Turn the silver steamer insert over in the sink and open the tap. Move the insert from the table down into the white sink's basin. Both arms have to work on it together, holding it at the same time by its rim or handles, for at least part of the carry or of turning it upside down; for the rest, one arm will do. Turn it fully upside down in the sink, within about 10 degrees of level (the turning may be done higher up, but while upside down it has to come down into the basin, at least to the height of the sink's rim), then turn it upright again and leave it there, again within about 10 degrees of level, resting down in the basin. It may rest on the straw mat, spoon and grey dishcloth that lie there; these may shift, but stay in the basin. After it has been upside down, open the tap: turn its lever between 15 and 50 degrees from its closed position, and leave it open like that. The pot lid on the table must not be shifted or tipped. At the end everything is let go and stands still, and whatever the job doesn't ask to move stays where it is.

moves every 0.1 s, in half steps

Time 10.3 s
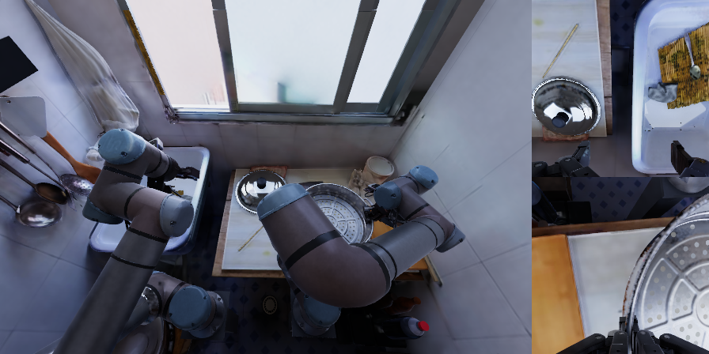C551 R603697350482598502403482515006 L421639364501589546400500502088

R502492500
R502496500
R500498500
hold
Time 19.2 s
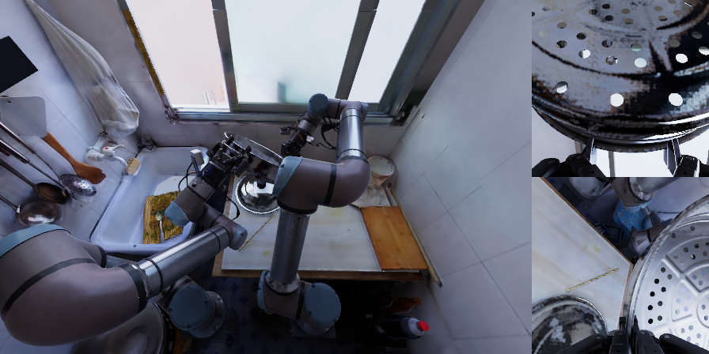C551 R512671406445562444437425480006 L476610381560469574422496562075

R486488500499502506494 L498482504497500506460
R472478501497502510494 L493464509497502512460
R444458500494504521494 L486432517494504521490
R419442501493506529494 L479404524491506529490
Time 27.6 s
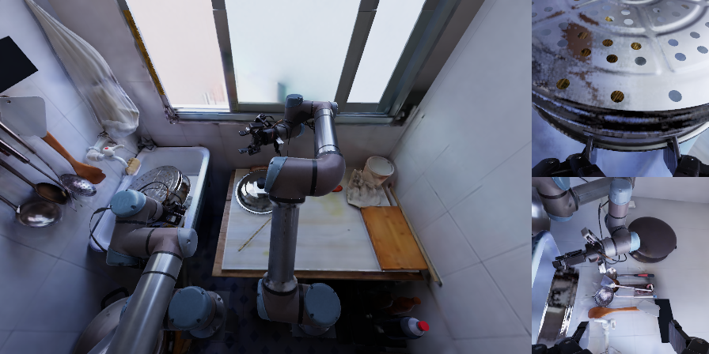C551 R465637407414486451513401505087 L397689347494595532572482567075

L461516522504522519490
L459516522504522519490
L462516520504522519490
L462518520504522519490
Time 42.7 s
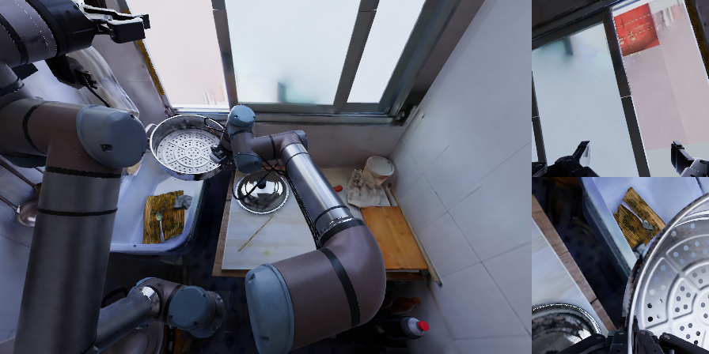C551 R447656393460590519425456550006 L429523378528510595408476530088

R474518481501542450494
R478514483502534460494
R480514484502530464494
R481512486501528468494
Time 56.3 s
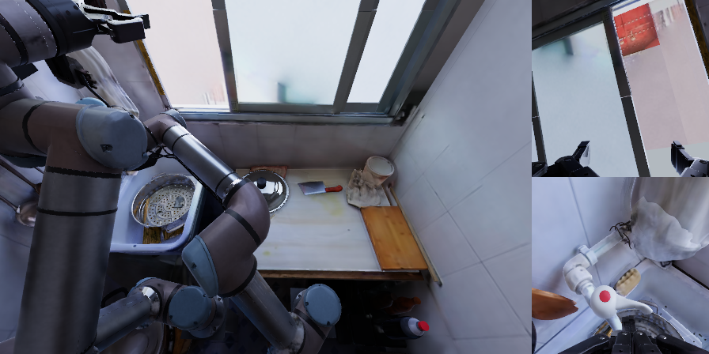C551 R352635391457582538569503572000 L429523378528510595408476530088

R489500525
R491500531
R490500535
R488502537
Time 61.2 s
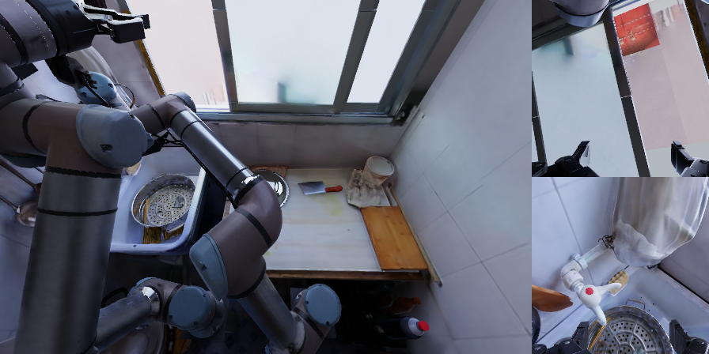C551 R364620392457582538569502573088 L429523378528510595408476530088

done
